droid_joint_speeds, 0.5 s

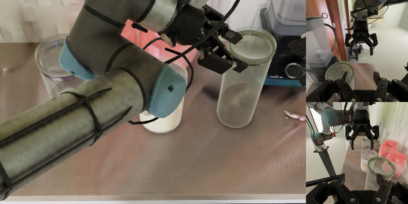R joints 64 -80 88 -66 -42 50, 550 -274 271, 0 82 -57, 100 0 0, 83. L joints 48 -64 81 -151 -128 -147, 560 -164 294, 0 -82 -58, -100 0 0, 69. Camera 12 0 861, 61 0 -79, -1 -100 -1

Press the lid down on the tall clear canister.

[0.00, -0.01, 0.01, 0.00, 0.00, 0.00, 0.05, 0.00, -0.03, 0.05, -0.02, 0.00, 0.00, 0.00]
